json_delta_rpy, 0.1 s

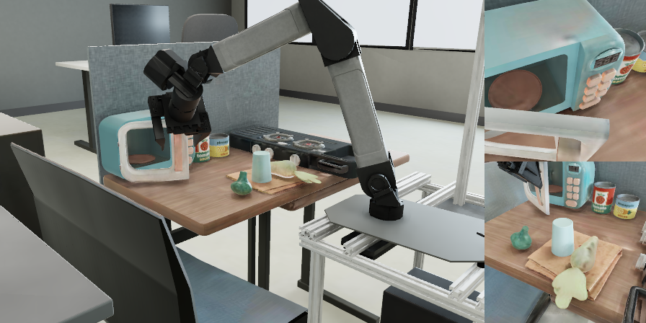R 451 150 103, 73 -34 -59, -40 -92 3, 74. Camera -388 761 379, 69 -67 -29, -70 -72 0

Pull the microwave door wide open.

{"arm": {"position": {"x": -1.0, "y": 0.2, "z": 0.4}, "rotation": {"roll": 0.1, "pitch": -0.1, "yaw": 4.4}}}
